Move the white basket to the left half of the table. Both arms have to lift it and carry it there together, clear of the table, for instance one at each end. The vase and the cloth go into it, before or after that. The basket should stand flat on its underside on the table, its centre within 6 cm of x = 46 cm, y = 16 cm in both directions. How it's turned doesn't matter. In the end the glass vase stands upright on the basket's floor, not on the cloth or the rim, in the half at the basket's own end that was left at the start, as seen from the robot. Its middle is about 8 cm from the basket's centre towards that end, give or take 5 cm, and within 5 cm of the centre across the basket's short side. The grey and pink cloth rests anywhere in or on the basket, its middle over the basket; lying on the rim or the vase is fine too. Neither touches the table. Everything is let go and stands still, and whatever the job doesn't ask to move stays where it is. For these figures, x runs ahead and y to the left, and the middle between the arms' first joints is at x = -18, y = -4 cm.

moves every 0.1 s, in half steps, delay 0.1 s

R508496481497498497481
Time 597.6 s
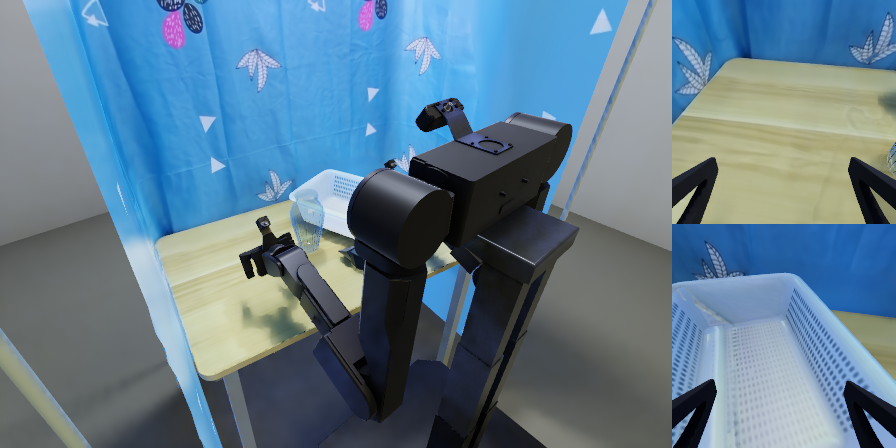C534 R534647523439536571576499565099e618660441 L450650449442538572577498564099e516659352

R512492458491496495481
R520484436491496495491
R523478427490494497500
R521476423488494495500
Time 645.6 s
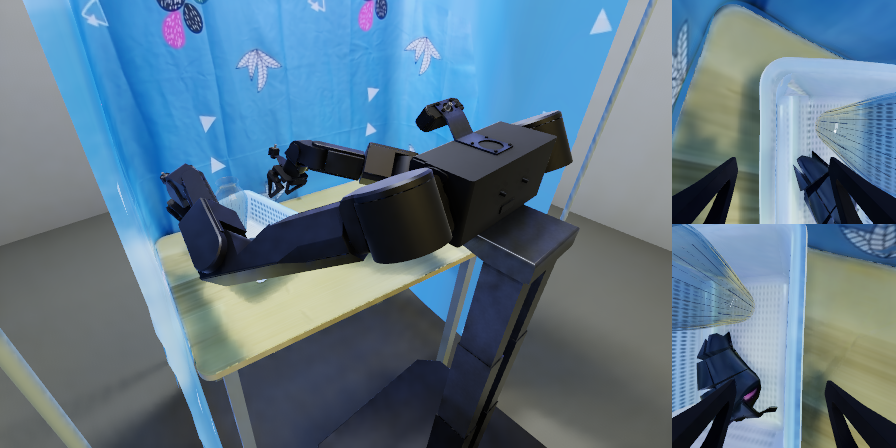C534 R456642509452587508561526575069e555609498 L402643477487590542561474575069e446605389

R505494512 L495496496
R500494506
R499494502
R499496502
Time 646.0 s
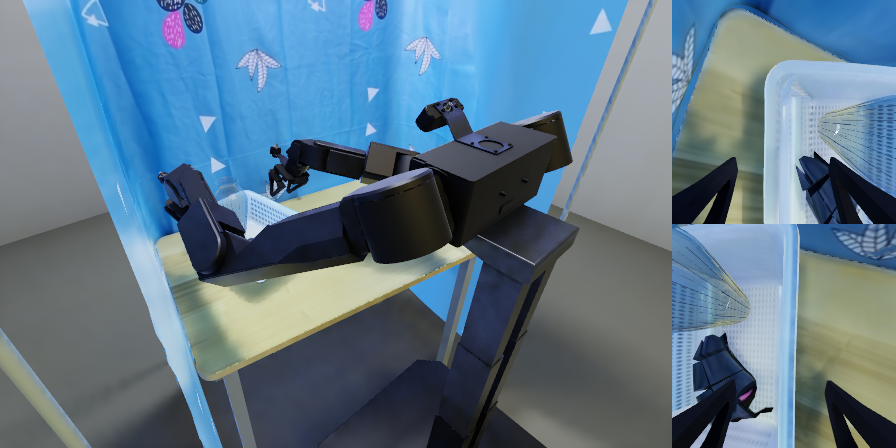C534 R457642511452587509561526575069e556609499 L401642477486590542561474575069e446605389

hold
hold
hold
hold
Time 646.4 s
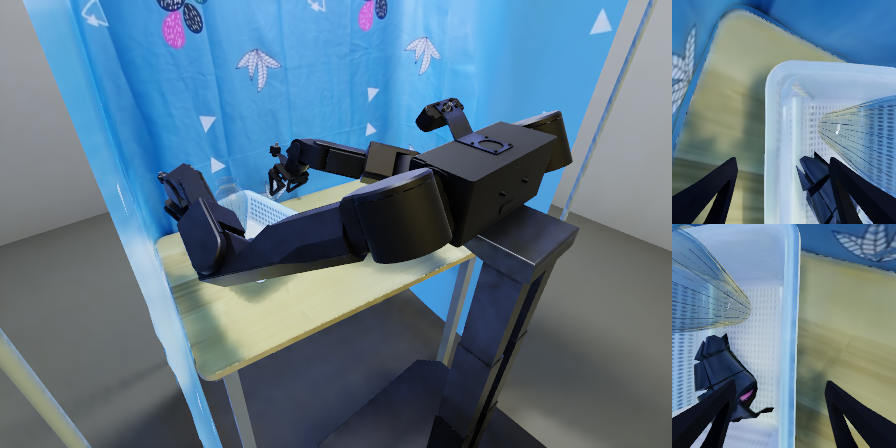C534 R457642511452587509561526575069e556609499 L401642477486590542561474575069e446605389

hold
hold
hold
hold
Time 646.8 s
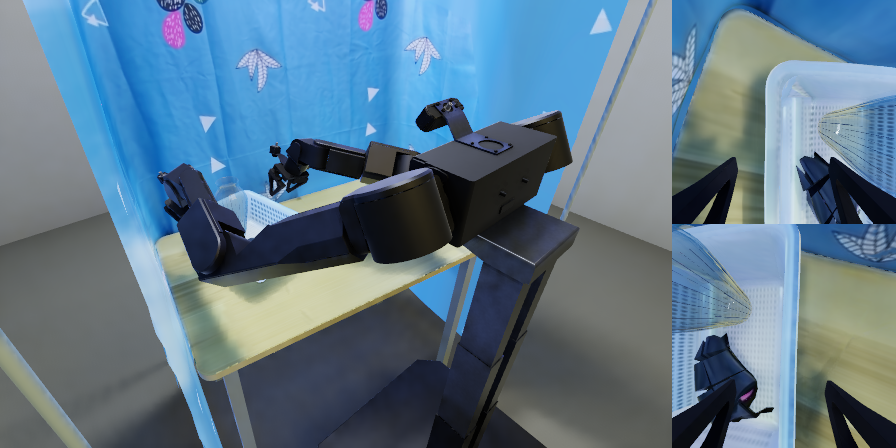C534 R457642511452587509561526575069e556609499 L401642477486590542561474575069e446604389

hold
hold
hold
hold
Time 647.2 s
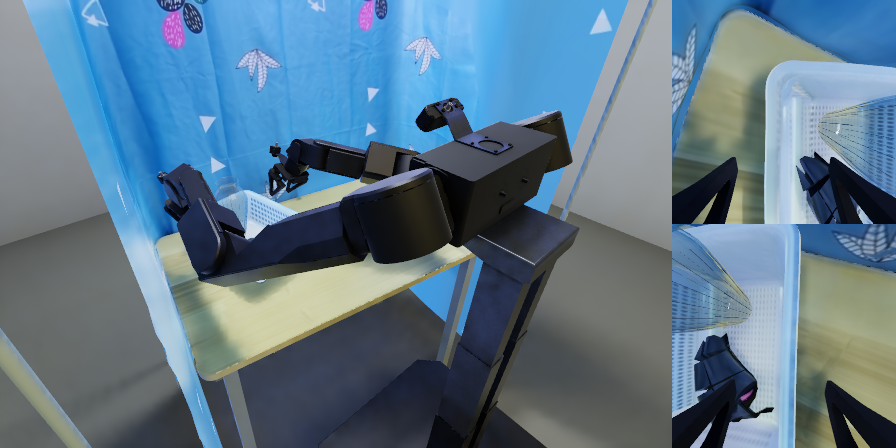C534 R457642511452587509561526575069e556609499 L401642477486590542561474575069e446604389

hold
hold
hold
hold
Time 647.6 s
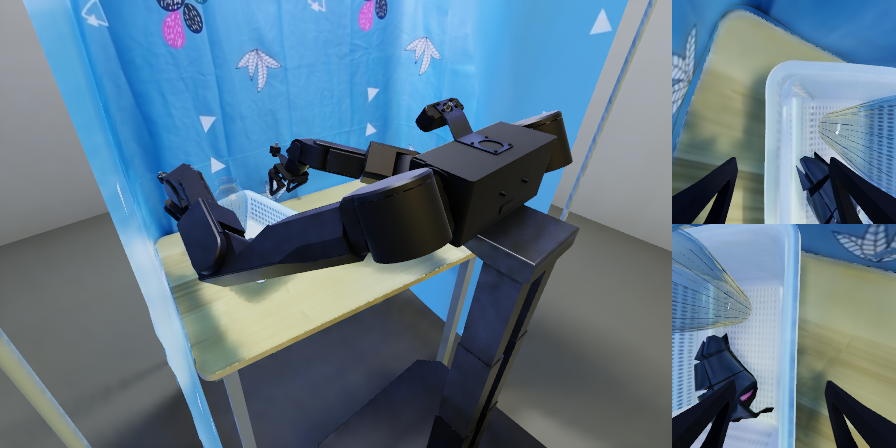C534 R457642511452587509561526575069e556609499 L401642477486590542561474575069e446604389

done
